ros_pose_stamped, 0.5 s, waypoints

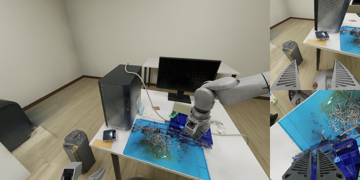R 299 -309 88, 12 -14 -98, 77 64 1, 14. L 147 233 67, 76 2 -65, 2 -100 -1, 119. Base. Camera -115 24 641, 87 0 -50, 0 -100 0
right_pose: {position: {x: 0.2986, y: -0.3093, z: 0.0875}, orientation: {x: 0.423, y: 0.901, z: -0.038, w: 0.087}}
right_gripper: {position: 0.0140}
left_pose: {position: {x: 0.1467, y: 0.2326, z: 0.0675}, orientation: {x: -0.908, y: -0.004, z: -0.420, w: 0.009}}
left_gripper: {position: 0.1188}
base: {forward: 0.0000, left: 0.0000, turn_left: 0.000}

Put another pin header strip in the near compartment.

right_pose: {position: {x: 0.2948, y: -0.2450, z: 0.0489}, orientation: {x: 0.602, y: 0.784, z: -0.095, w: 0.119}}
right_gripper: {position: 0.0142}
left_pose: {position: {x: 0.1467, y: 0.2326, z: 0.0673}, orientation: {x: -0.908, y: -0.005, z: -0.419, w: 0.009}}
